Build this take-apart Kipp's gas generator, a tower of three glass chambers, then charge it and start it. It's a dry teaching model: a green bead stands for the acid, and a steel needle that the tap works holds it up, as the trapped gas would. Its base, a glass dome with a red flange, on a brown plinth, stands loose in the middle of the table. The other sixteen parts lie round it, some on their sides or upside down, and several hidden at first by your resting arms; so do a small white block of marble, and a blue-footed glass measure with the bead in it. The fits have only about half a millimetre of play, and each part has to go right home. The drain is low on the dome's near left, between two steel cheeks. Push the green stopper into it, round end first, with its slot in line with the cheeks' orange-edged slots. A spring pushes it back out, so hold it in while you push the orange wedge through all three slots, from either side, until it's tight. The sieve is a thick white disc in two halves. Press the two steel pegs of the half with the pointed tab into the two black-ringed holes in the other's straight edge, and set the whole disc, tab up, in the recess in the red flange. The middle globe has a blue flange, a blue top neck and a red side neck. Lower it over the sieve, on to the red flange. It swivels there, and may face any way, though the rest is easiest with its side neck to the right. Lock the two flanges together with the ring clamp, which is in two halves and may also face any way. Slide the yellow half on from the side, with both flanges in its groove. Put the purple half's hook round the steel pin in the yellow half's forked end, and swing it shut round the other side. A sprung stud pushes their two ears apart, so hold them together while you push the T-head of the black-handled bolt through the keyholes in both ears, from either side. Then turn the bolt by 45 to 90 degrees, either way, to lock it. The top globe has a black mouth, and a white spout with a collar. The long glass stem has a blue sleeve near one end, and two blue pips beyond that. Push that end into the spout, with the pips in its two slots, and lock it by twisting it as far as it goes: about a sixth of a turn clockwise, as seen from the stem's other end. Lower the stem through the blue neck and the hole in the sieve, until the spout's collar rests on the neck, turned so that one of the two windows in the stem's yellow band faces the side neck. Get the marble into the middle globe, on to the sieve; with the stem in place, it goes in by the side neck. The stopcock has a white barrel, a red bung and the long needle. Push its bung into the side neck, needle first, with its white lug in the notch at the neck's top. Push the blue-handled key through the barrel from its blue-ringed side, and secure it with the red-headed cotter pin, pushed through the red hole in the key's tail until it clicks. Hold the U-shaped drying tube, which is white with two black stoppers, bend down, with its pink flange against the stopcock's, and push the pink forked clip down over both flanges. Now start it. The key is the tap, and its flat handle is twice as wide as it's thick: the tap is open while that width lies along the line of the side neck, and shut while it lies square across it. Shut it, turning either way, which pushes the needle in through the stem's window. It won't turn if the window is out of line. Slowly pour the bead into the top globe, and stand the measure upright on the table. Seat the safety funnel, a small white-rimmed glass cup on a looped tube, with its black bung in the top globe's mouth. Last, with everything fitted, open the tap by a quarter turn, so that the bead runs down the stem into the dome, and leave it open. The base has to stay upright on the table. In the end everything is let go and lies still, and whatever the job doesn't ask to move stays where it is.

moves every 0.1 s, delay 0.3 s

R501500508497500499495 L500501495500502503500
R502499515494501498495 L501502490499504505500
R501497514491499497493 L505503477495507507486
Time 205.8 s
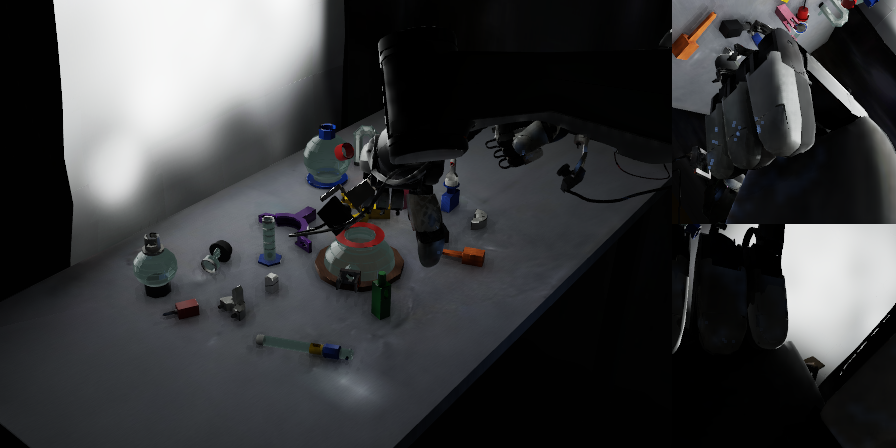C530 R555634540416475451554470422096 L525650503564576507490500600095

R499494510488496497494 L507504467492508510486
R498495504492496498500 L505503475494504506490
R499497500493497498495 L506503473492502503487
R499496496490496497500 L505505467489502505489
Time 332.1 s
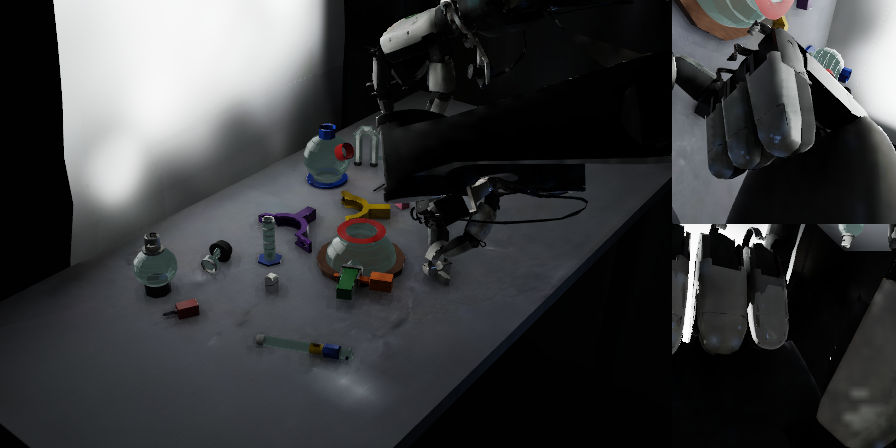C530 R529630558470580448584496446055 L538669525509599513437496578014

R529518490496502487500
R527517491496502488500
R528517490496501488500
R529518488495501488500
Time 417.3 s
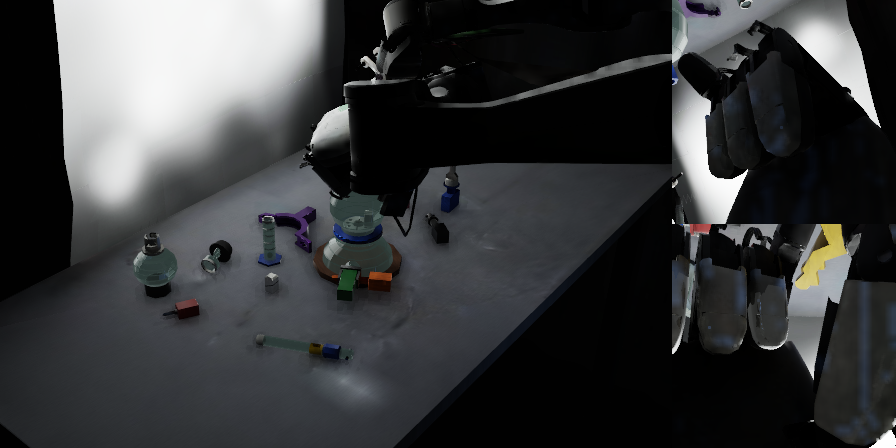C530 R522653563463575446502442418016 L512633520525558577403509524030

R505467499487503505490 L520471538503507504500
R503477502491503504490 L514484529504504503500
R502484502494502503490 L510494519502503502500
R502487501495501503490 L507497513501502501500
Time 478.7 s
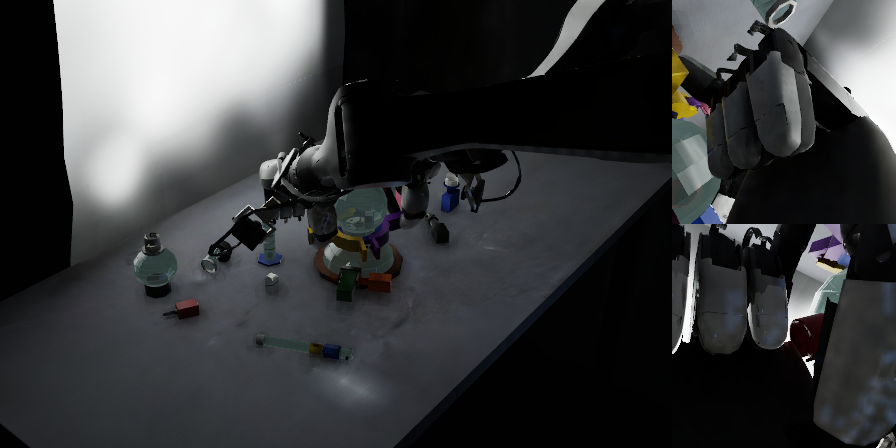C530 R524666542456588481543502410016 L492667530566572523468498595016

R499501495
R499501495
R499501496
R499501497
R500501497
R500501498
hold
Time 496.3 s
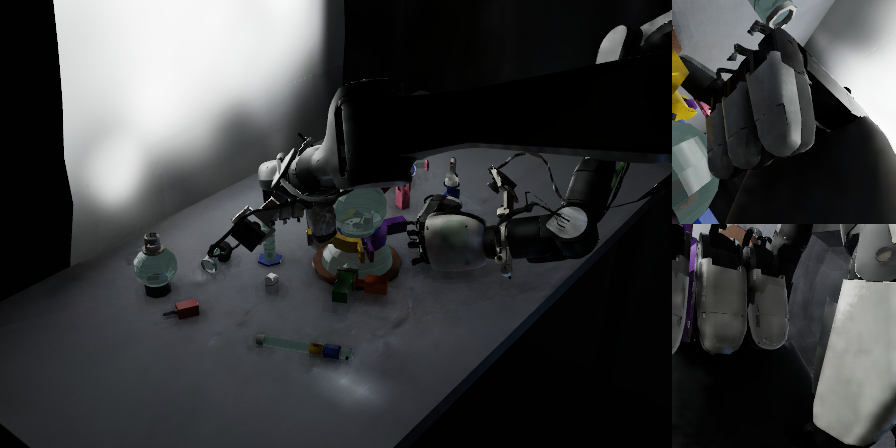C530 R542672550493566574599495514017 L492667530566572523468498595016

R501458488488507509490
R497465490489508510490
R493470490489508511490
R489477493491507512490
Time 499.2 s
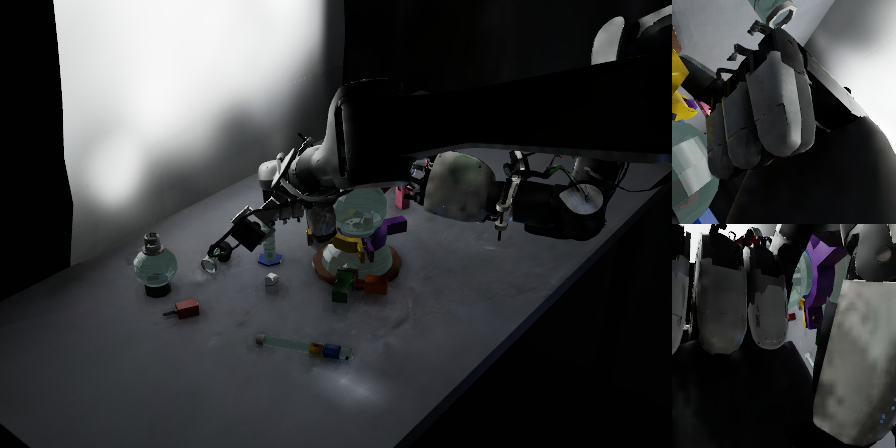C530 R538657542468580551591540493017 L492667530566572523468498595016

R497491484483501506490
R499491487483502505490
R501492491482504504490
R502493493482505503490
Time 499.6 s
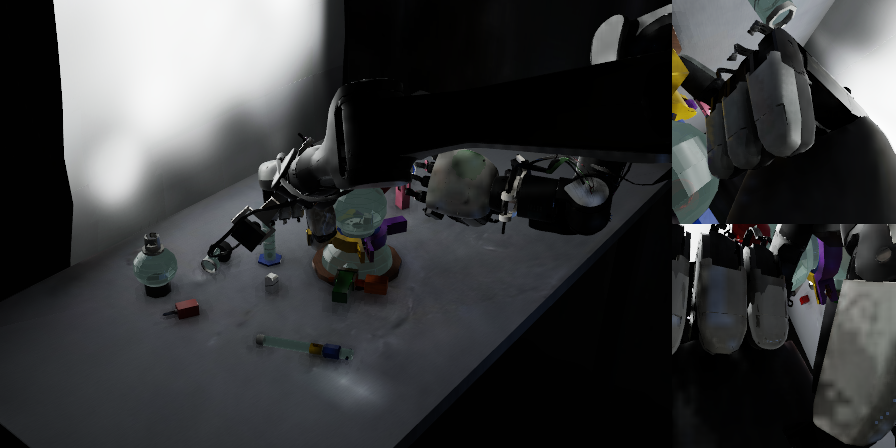C530 R537657535462586533588544485017 L492667530566572523468498595016

R504493497483506502490
R505494499484507501490
R507496502485508499490
R509497504485509498490
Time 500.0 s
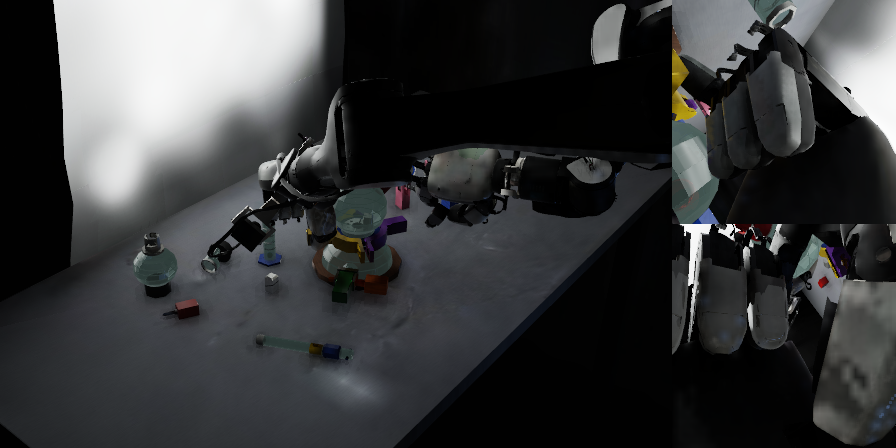C530 R539656531461591512585541468016 L492667530566572523468498595016

R511498505485510498490
R512498506485511497490
R514499507486512496490
R515499508487512496490
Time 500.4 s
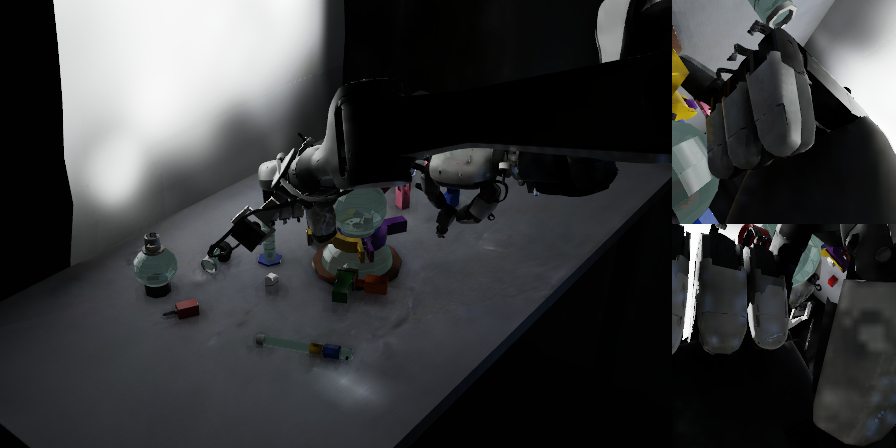C530 R542656531464593496581529450016 L492667530566572523468498595016

R516500507487512496490
R517500507488513495490
R518500506488513495490
R519500505488513495490
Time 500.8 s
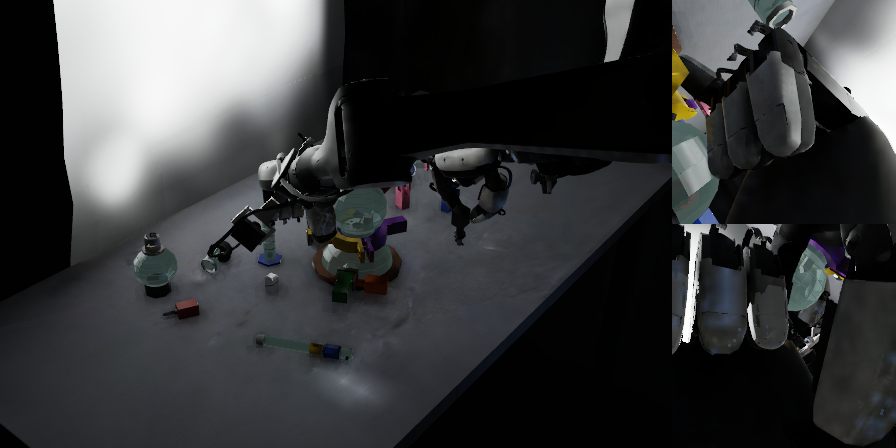C530 R548658533468593483573513433016 L492667530566572523468498595016

R520500504488513494490
R520500503488514494490
R520500501489514494490
R520500499489513494490
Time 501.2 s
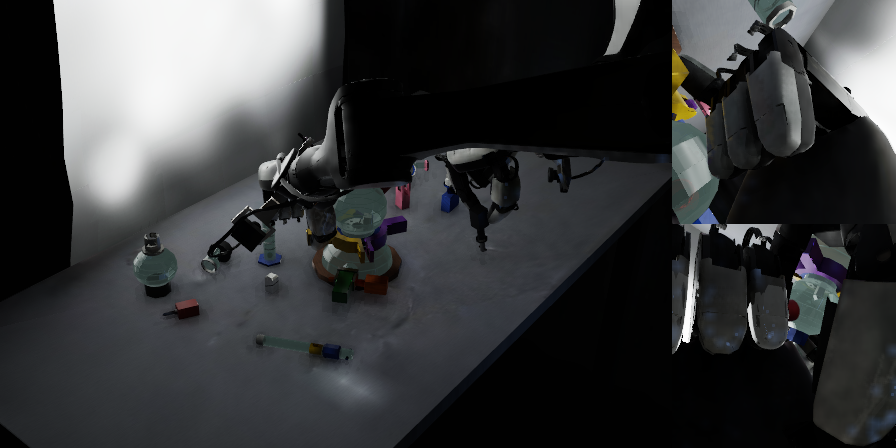C530 R556659534472592472560494420016 L492667530566572523468498595016

R520499497488513494490
R520499497488514494490
R519498496489514494490
R519498494489514494490
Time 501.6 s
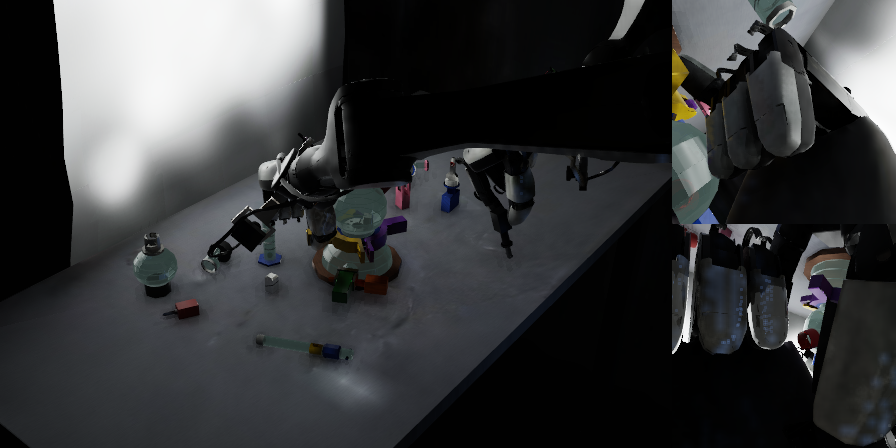C530 R564660533474589462542476413016 L492667530566572523468498595016

R518497492489514494490
R518496492489514493490
R516495491489514493490
R515495491489514494490
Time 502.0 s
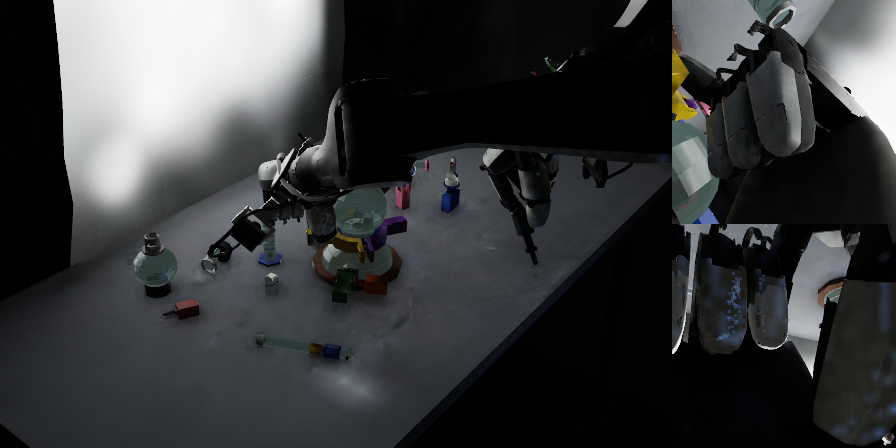C530 R572660530473585454522459412016 L492667530566572523468498595016

R514494489488514494490
R514493489488514493490
R512492488488514493490
R511491487488514494490
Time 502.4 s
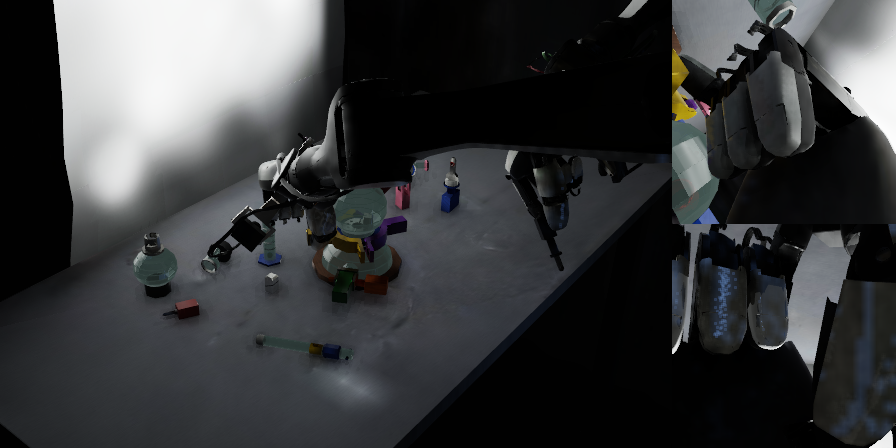C530 R579658525473579445502444417016 L492667530566572523468498595016

R508491487489513494490
R506491489491511495490
R504493491493508496490
R502495495496505498490
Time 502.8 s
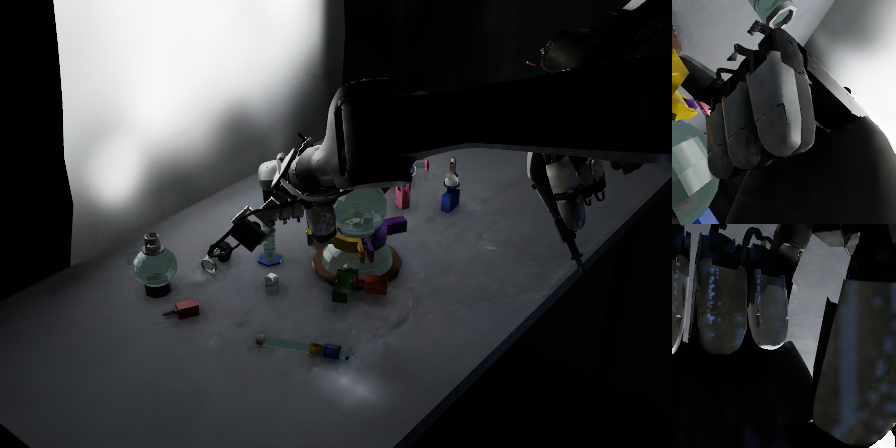C530 R584656519470573438481432429016 L492667530566572523468498595016

R502493492493507497490
R504489487490511495490
R503492491493508496490
R500496498497503499490
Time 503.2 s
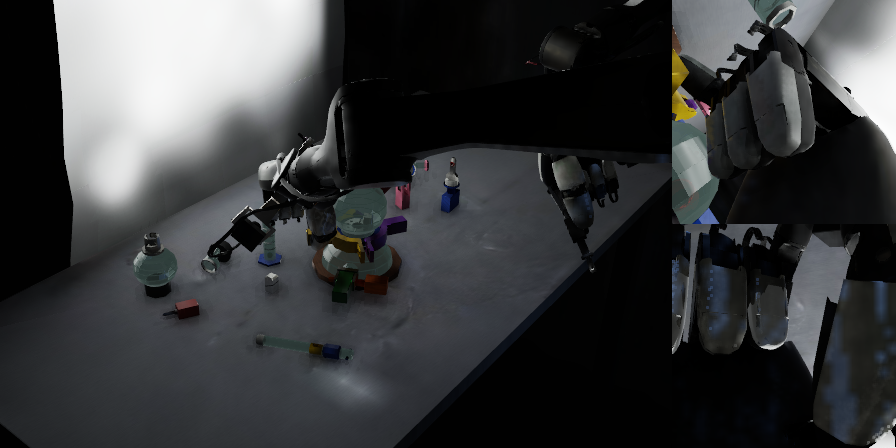C530 R586653516467569435471427437016 L492667530566572523468498595016

R498499501
hold
hold
R501494493495505497490
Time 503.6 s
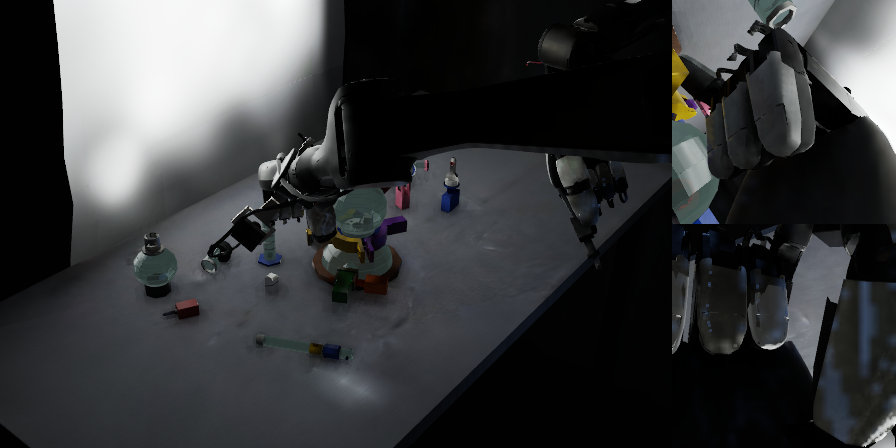C530 R586651513465566433464425444016 L492667530566572523468498595016

R503488486490510495490
R502484484487513493490
R500484486487513493490
R496484487488513494490
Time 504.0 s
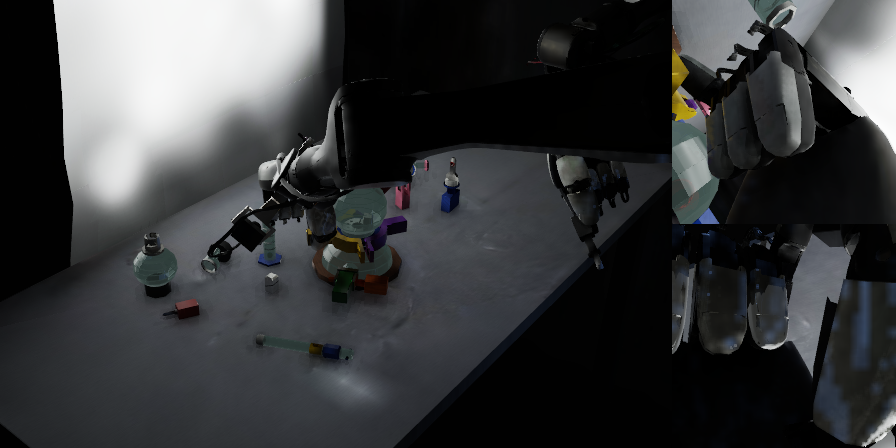C530 R587649510463563431459423452016 L492667530566572523468498595016

R495483487488513494490
R495482487487513493490
R494482489487513493490
R492482491488513493490
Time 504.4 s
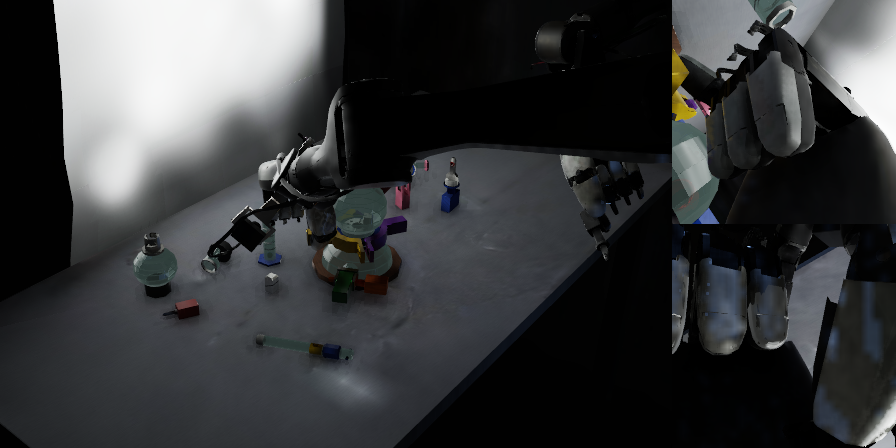C530 R587643504457554428444421474016 L492667530566572523468498595016

R490482491488513493490
R488481492487513493490
R486481493487513493490
R485482496487513493490
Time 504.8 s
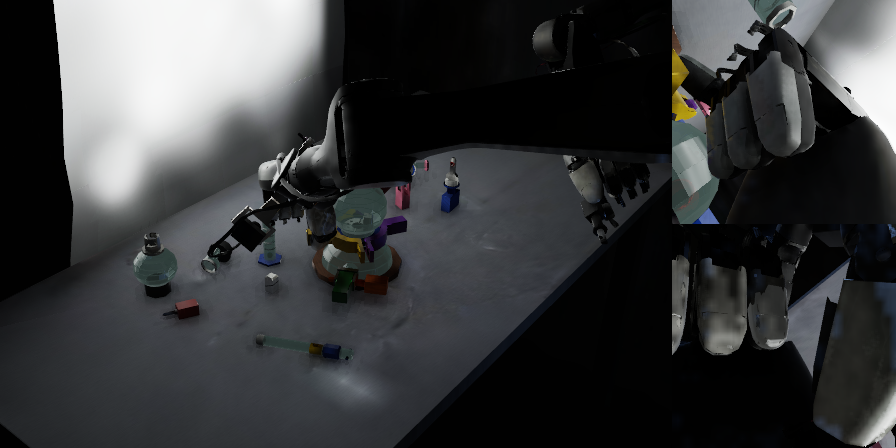C530 R584635499449546427435424498016 L492667530566572523468498595016

R484482497487513494490
R482483500487514493490
R480483501488514493490
R479485503488513493490
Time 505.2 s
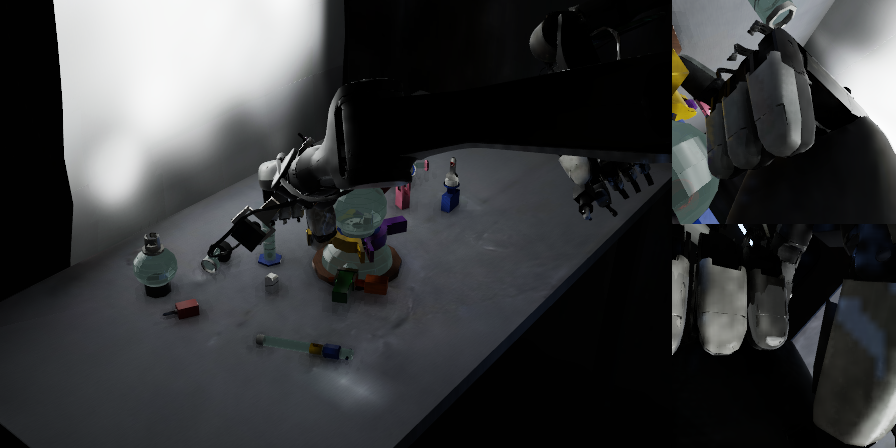C530 R578627497440537429430433524016 L492667530566572523468498595016

R478486503487513493490
R476488506488513493490
R475490508488513493490
R473493510488514493490
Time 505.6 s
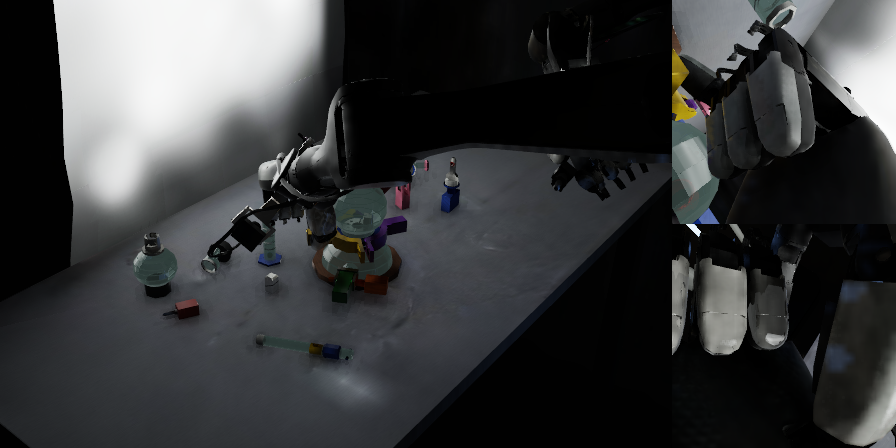C530 R570620497431531435431446548016 L492667530566572523468498595016

R473496512489514492490
R472500514490514492490
R472502515490514493490
R471509517490515492490
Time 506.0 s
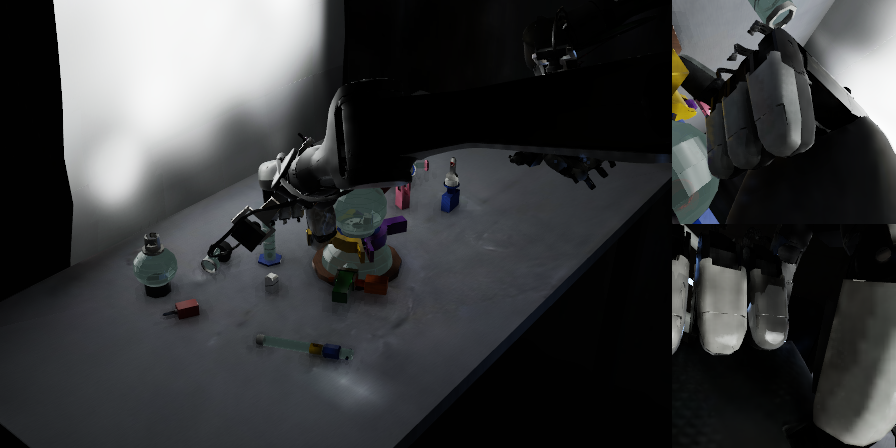C530 R560616501422528444437461568016 L492667530566572523468498595016

R471514518490515491490
R473521518492514491490
R475525517494513491490
R483521512496509493490
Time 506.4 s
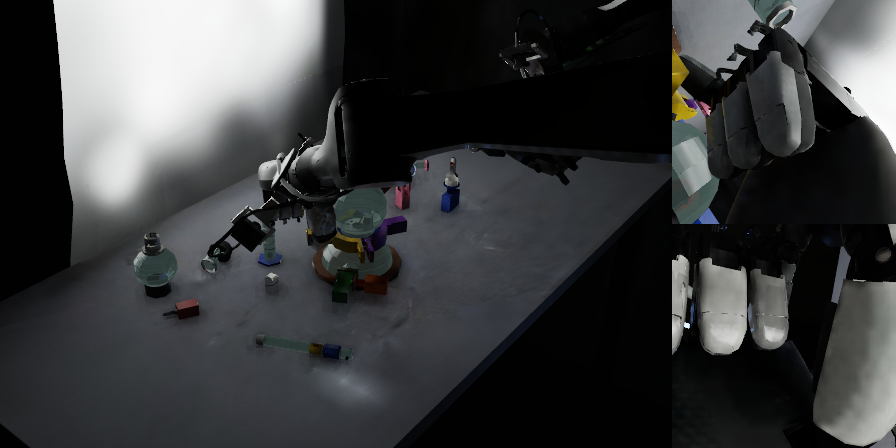C530 R549618508415529457450478584016 L492667530566572523468498595016

R486524510497508493490
R486529511497509493490
R486531511497509493490
R489534509498508492490
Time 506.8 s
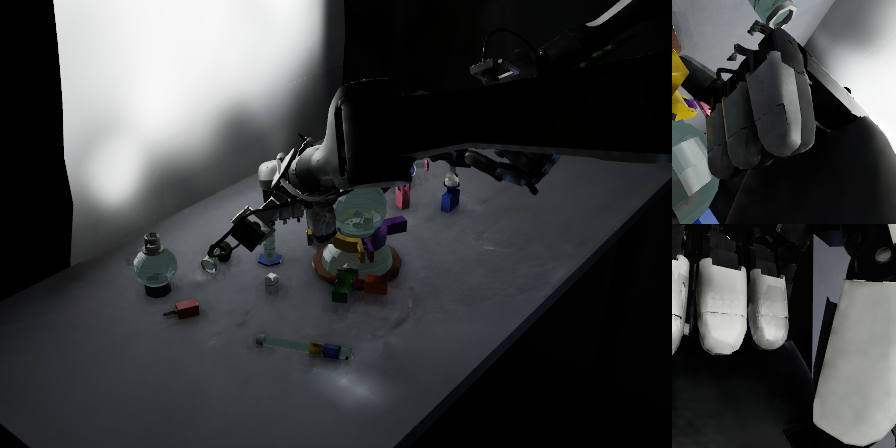C530 R541625514412535467461488592016 L492667530566572523468498595016

R492536508498507492490
R493538507498507492490
R496540505499506492490
R499540503500506493490
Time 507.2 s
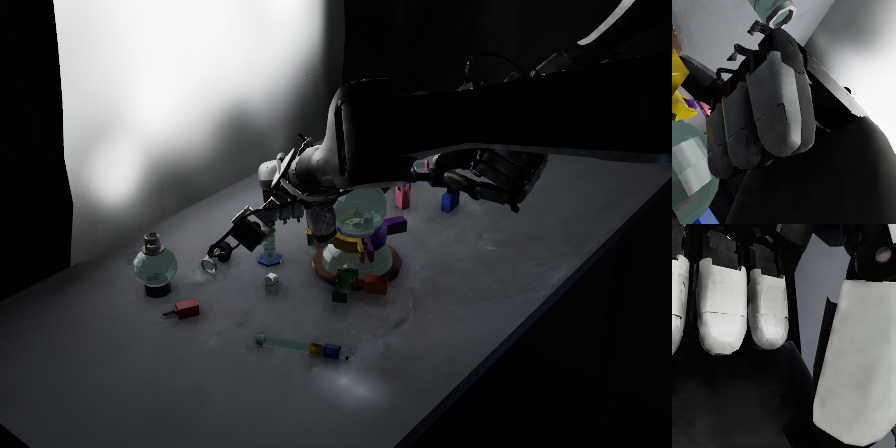C530 R536637519412542477472494596016 L492667530566572523468498595016

R501538502501505493490
R501526500500503495490
R500522499500502496490
R500521499500502496490
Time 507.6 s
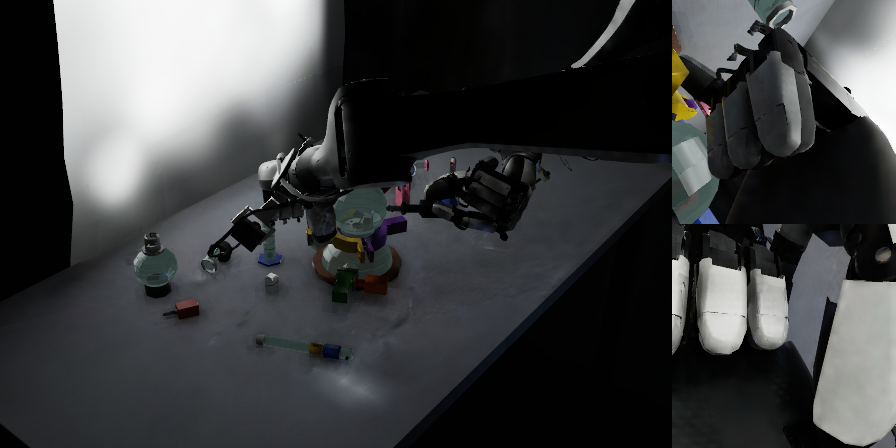C530 R534651522415550485480496598016 L492667530566572523468498595016

R500520499500502497490
R500518499500502497490
R500515499500501497490
R497510498
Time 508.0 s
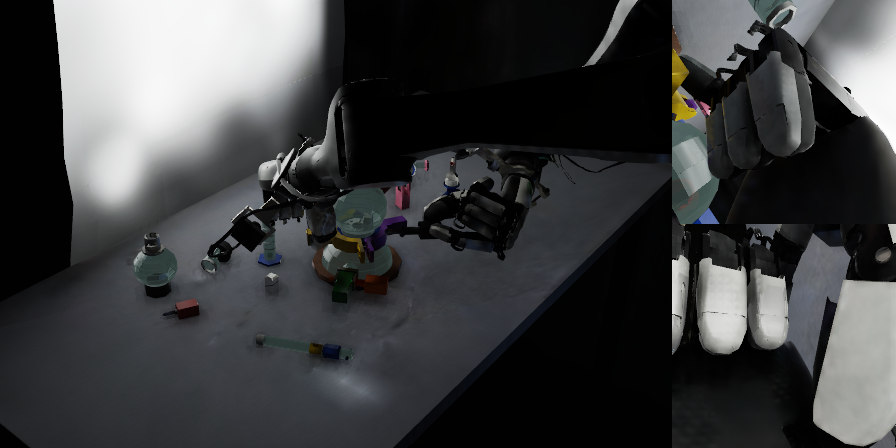C530 R534659522417554488483497598016 L492667530566572523468498595016

R495506498
R494505497
R494505497500501499490
R494505497
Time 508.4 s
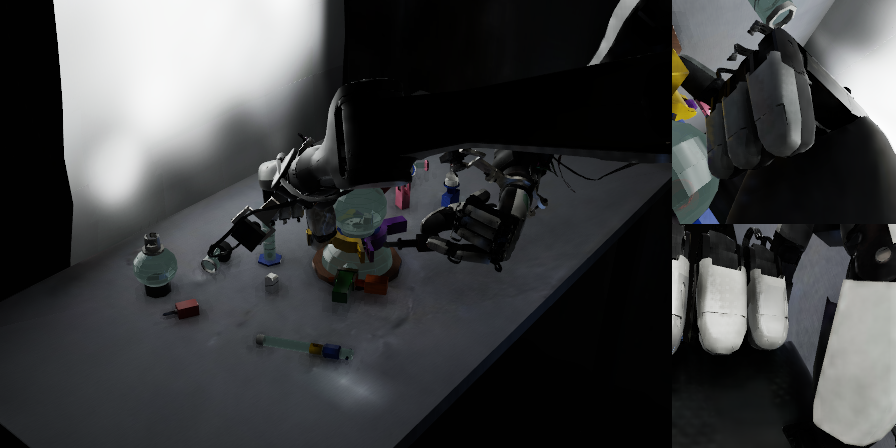C530 R533663522418556489484496599016 L492667530566572523468498595016

R495502497
R497500498
R498500499
hold
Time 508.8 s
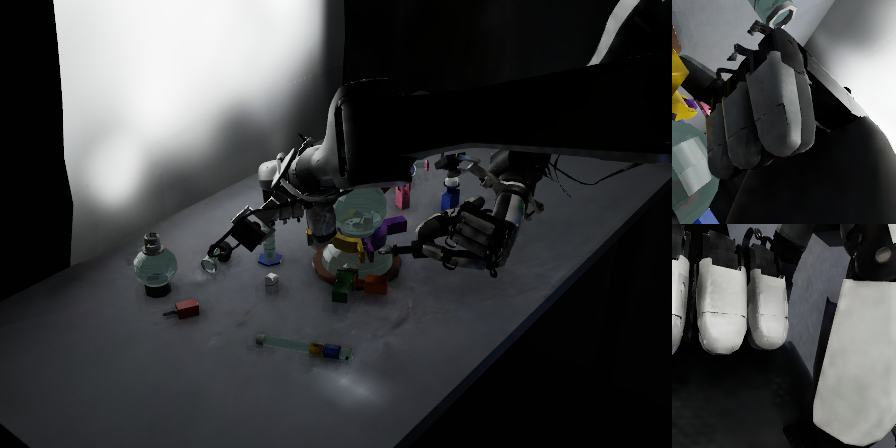C530 R531665522419557490485497599016 L492667530566572523468498595016

hold
hold
hold
hold
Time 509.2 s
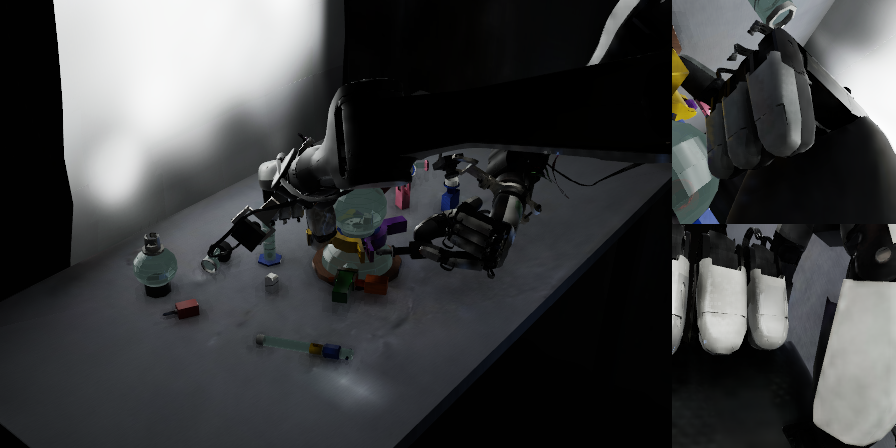C530 R531665522419557490485497599016 L492667530566572523468498595016

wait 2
R502498500
R503496501
R501498501
R498499499
R498501499498500500490
R500501499496500499490
R501503499496500499490
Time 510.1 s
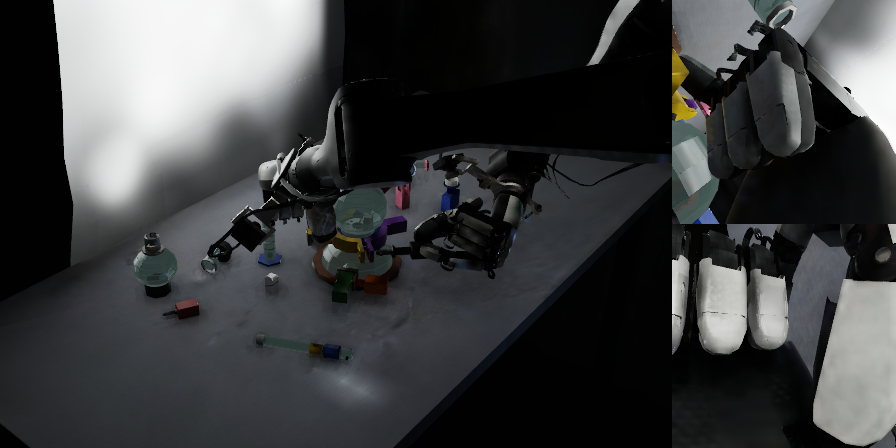C530 R531665521419557490485497599016 L492667530566572523468498595016

R501502498497500499490
R500503499
R499501500501499500490
R499501501503499501490
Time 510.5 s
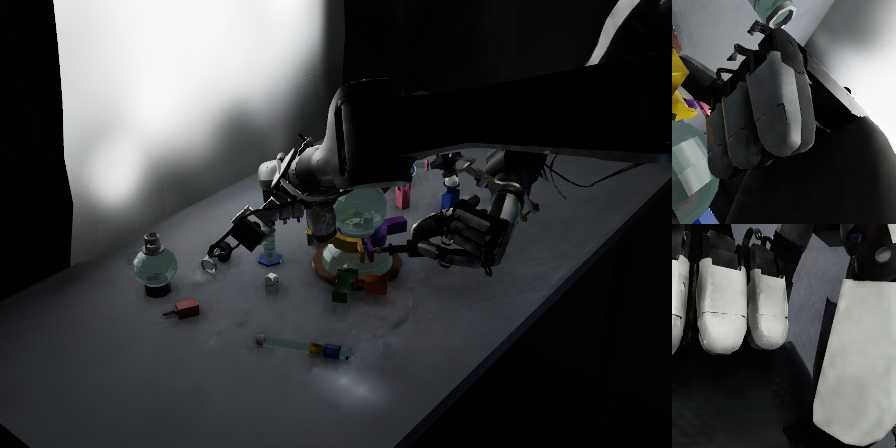C530 R530664521419557488486500599016 L492667530566572523468498595016

R499501502504500501490
R499500502504500500490
R499499501505500501490
R499498499504500501490
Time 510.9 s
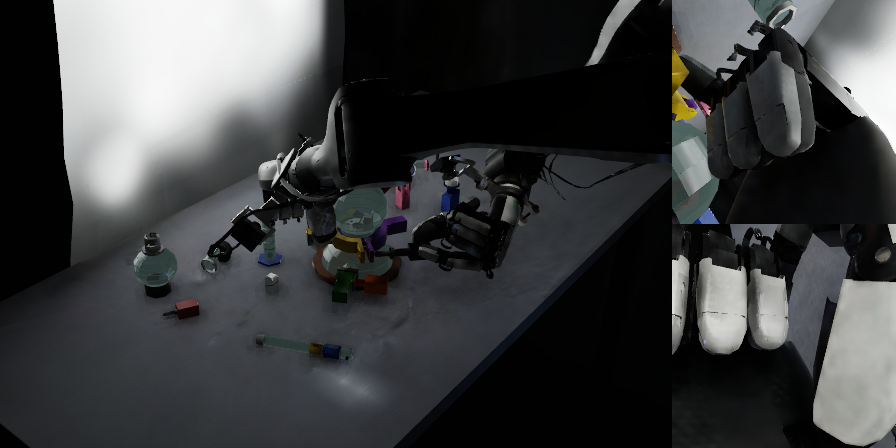C530 R530666521419558488485498599016 L492667530566572523468498595016

R499498499503500501490
R499498498
R499498496
R499498497498500500490
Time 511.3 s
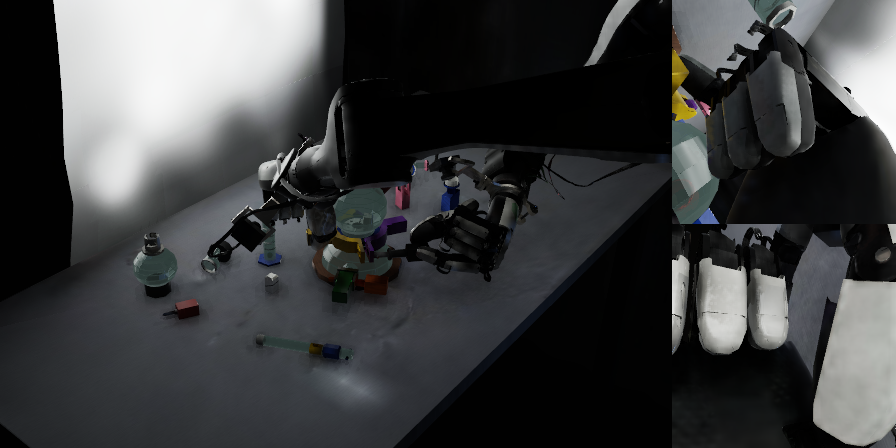C530 R530666521419558491484493599016 L492667530566572523468498595016

R500499498496500499490
R499500500495500499490
R499500501495500499490
R499501501495501499490
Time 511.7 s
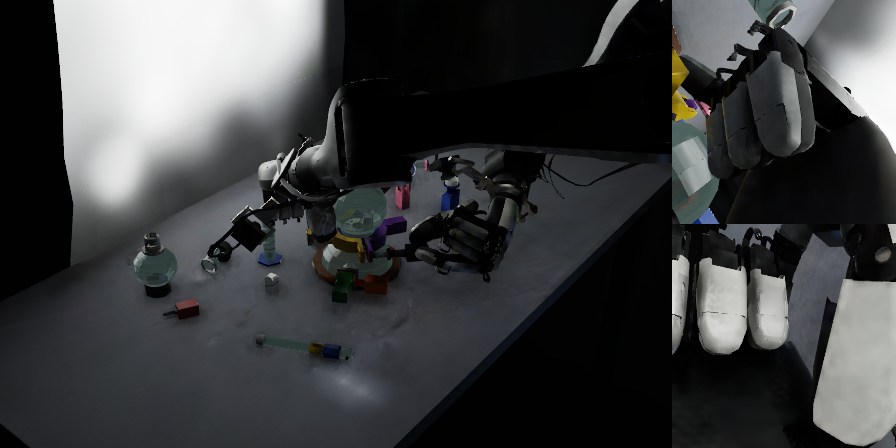C530 R529665521419558491485494599016 L492667530566572523468498595016

R498501502496501499490
R498502501
R498502501
R498500501501500500490
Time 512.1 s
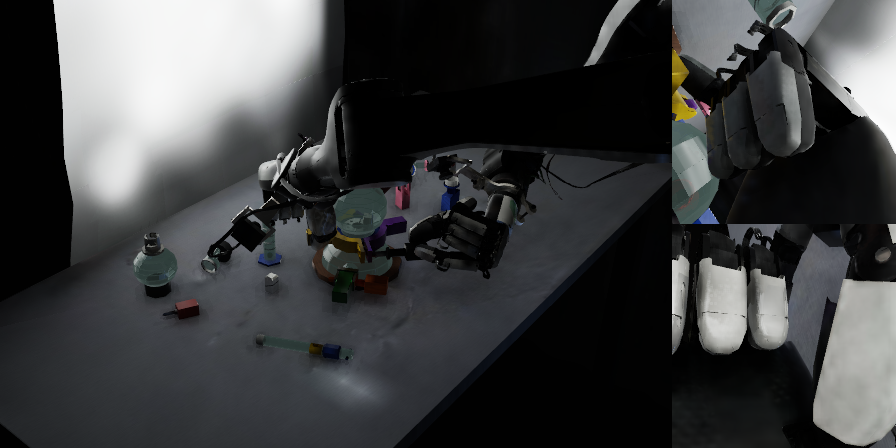C530 R529665521420558488485500599016 L492667530566572523468498595016

R498499500502500501490
R498498500503500501490
R498498500503501501490
R498498500
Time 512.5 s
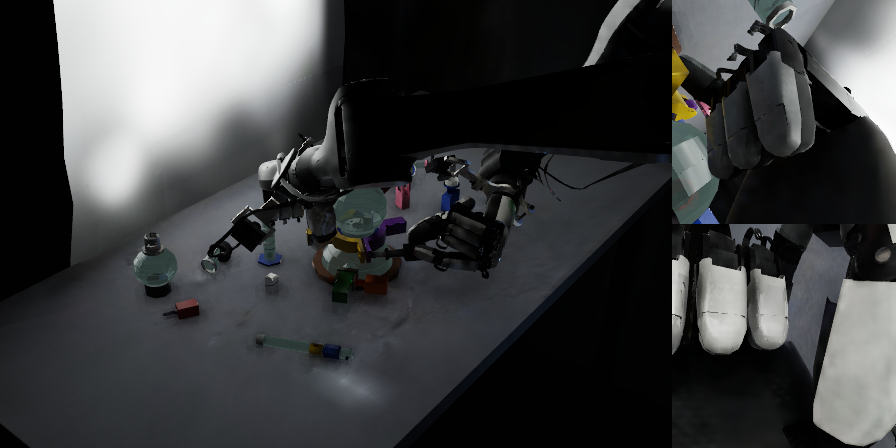C530 R529666521419558487484500599016 L492667530566572523468498595016

R499498500
R499498500
R498498500
R498498500
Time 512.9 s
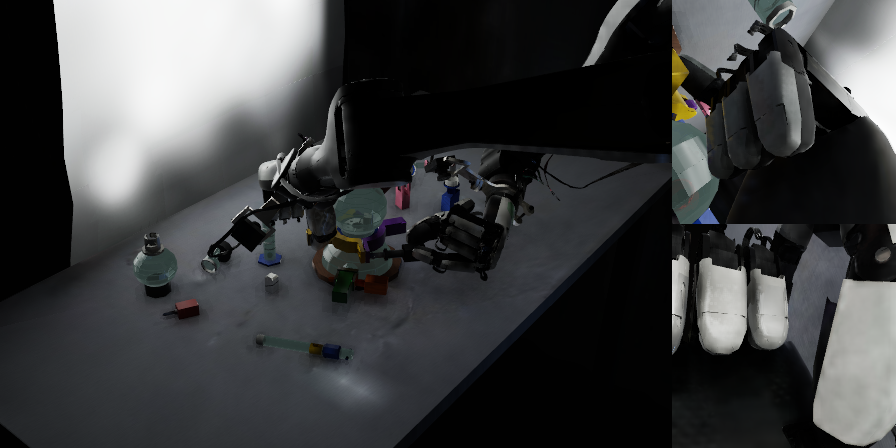C530 R528666521419558489485497599016 L492667530566572523468498595016

R499498500
R499498500
hold
hold
hold
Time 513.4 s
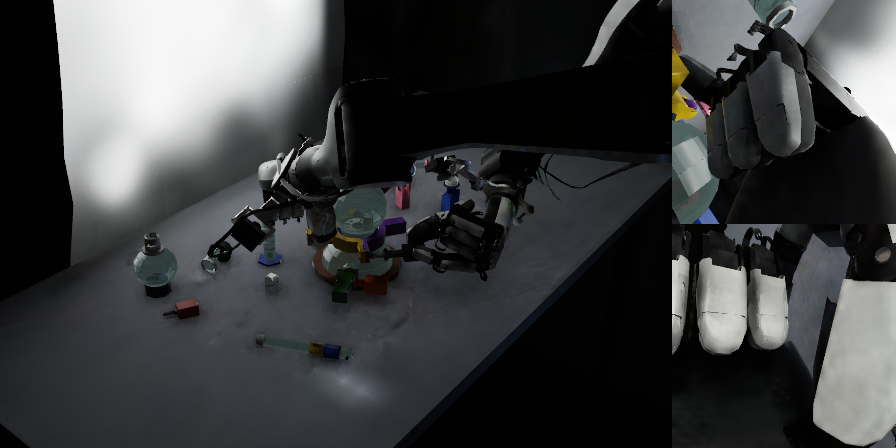C530 R528666521419558490485497599016 L492667530565572523468498595016

hold
R502500501
R506501502
R508501502
R510502501
R511503502501500500490
R511503502
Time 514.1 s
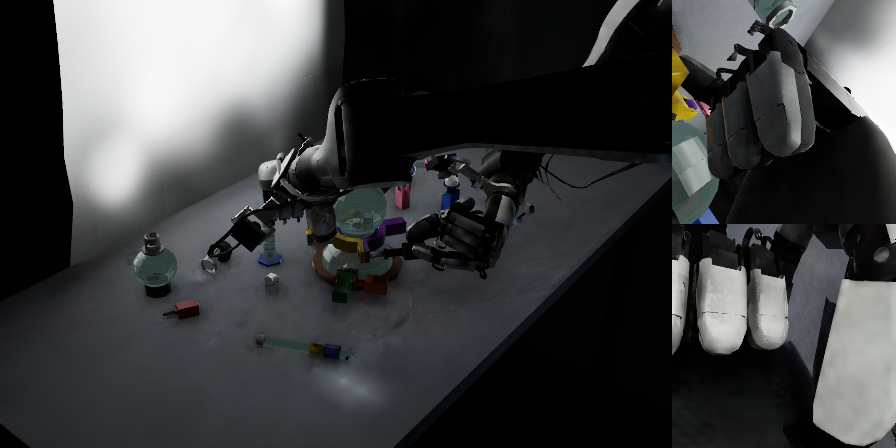C530 R528664521418556490486497599015 L492667530565572523468498595016

R507504500
R501504498500499499490
R501504498
R503505498
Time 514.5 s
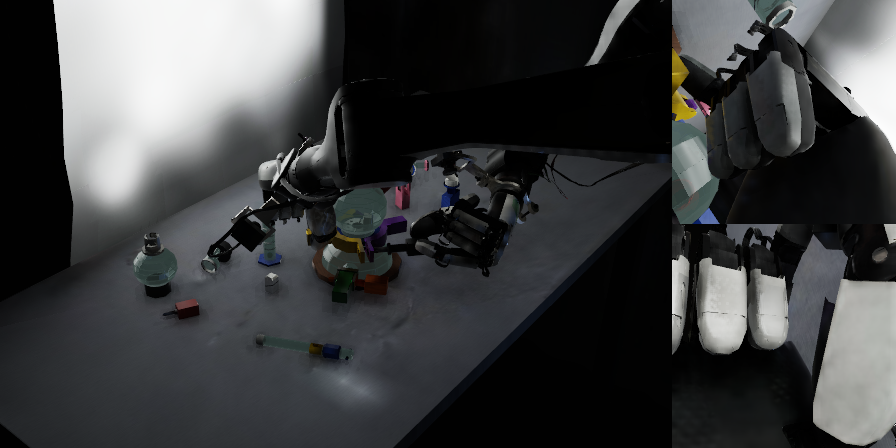C530 R530663522417555491487496599014 L492667530565572523468498595016

R504504499
R504504499
R504504499
R504504499
